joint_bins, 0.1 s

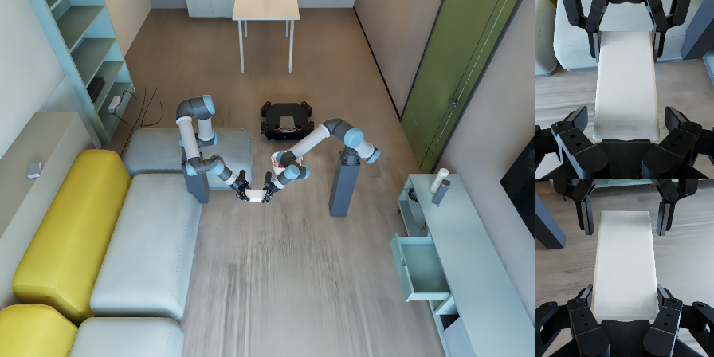R joints -162 -69 93 -131 -56 -60, 548 -133 718, 6 61 -79, 99 -11 -1, 62. L joints -232 -48 60 -128 -115 39, 558 -47 722, -8 -57 -82, -99 12 1, 85. Camera 1858 -15 2311, -67 0 -74, 0 100 0

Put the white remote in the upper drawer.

128 128 128 128 128 128 65 128 128 128 128 128 128 255
